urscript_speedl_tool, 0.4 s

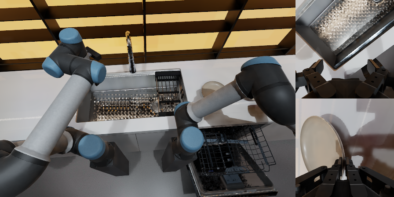R 782 969 530, -19 81 56, 30 59 -75, 6. L -310 711 510, -2 100 -1, 81 1 -59, 85. Camera 1027, 0 87 48, 100 0 0

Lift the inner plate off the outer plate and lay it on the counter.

speedl(in_tool([0.026, 0.015, 0.005, 0.00, 0.00, 0.03]), a=5) # right
rq_move(255) # right
speedl(in_tool([0.000, 0.000, 0.000, 0.00, 0.00, 0.00]), a=5) # left
rq_move(0) # left
